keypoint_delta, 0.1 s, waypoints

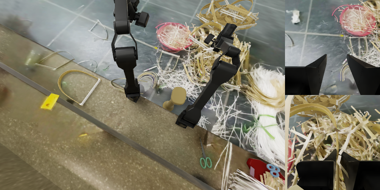R 550 644 600, 48 67 56, 75 1 -66, 2. L -45 471 605, 22 86 45, 91 -1 -42, 43. Camera 861, 0 95 32, 100 0 0

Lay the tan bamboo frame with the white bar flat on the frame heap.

R556527519530499475518499477 L502501500494500503502499499
